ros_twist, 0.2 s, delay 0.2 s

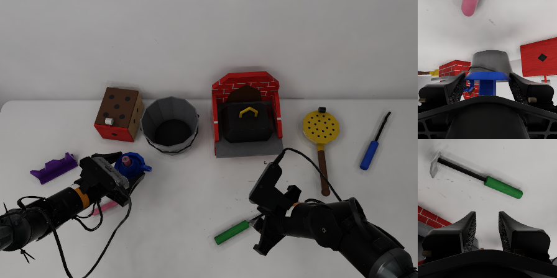R 280 -105 121, 22 37 -90, -83 56 2, 29. L 406 191 87, 66 -55 -51, 66 75 4, 72. Camera 143 -3 776, 44 0 -90, 0 -100 0

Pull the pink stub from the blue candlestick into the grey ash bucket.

right_twist: {linear: {x: 0.052, y: 0.107, z: -0.025}, angular: {x: 0.05, y: 0.01, z: 0.43}}
right_gripper: {position: 0.028}
left_twist: {linear: {x: -0.058, y: -0.131, z: -0.043}, angular: {x: -0.03, y: 0.04, z: -0.47}}
left_gripper: {position: 0.031}
